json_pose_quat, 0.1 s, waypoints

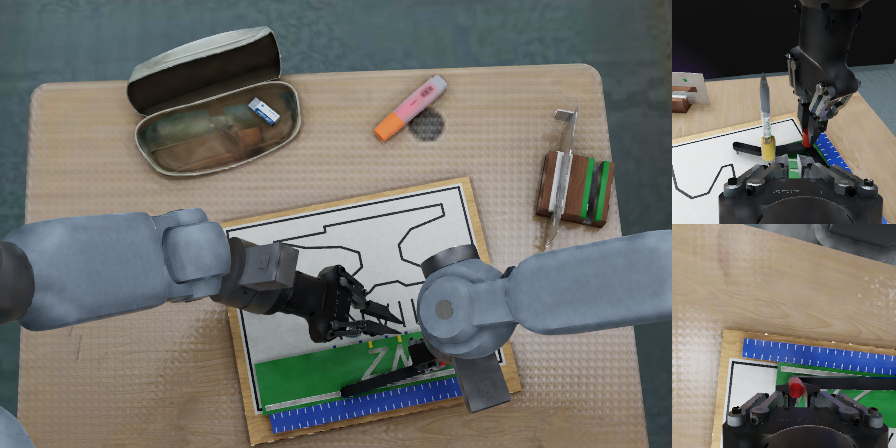R 305 -88 59, -1 -1 -100, -26 96 -1, 15. L 344 -32 86, -18 -78 -59, -98 21 3, 11. Camera 110 50 1324, 28 -1 -96, -4 -100 0
{"right": {"position": [0.305, -0.088, 0.059], "rotation": [0.003, 0.133, -0.991, 0.004], "gripper": 0.015}, "left": {"position": [0.344, -0.032, 0.086], "rotation": [0.357, 0.567, -0.690, 0.275], "gripper": 0.011}}

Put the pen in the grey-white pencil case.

{"right": {"rotation": [0.000, 0.135, -0.991, 0.003], "gripper": 0.005}, "left": {"position": [0.367, -0.043, 0.111], "rotation": [0.372, 0.535, -0.708, 0.273], "gripper": 0.020}}
